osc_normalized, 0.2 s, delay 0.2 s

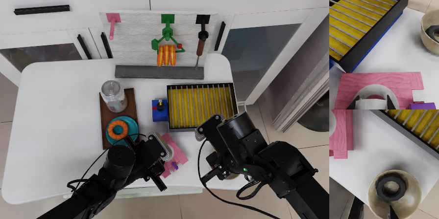R 288 -125 133, 24 15 -96, 58 -82 2, 25. L 315 13 64, 50 -67 -54, -80 -60 -1, 27. Camera 158 12 761, 38 0 -93, 1 -100 0

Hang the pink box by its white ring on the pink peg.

[0.000, 0.000, 0.000, 0.000, 0.000, 0.000, 0.41, -0.005, 0.002, 0.048, 0.000, 0.000, 0.000, 1.00]
